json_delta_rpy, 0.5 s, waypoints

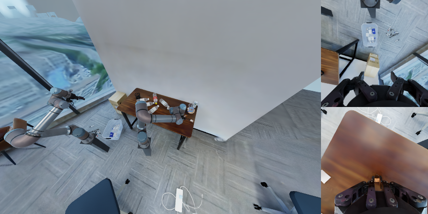R 284 -878 17, 0 0 -100, -14 99 0, 18. L 370 469 261, 48 0 -88, -2 100 -1, 87. Camera -422 -669 1125, 65 5 -76, 7 -100 0

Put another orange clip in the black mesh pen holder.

{"right": {"position": {"x": 13.2, "y": 4.1, "z": 58.3}, "rotation": {"roll": 0.2, "pitch": 0.0, "yaw": 0.0}, "grip": 0.00}}
